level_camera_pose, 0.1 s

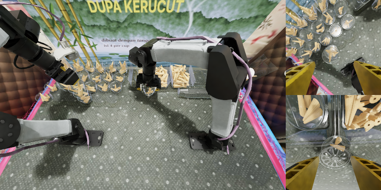R 25 483 336, 1 100 -1, 100 -1 -7, 74. L -321 342 309, 16 97 19, 80 -1 -61, 90. Camera 557, -1 85 52, 100 1 0
R506621334501600499600499493074 L420586327516597519580499439090

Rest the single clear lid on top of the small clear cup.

R506621334501600499600499494070
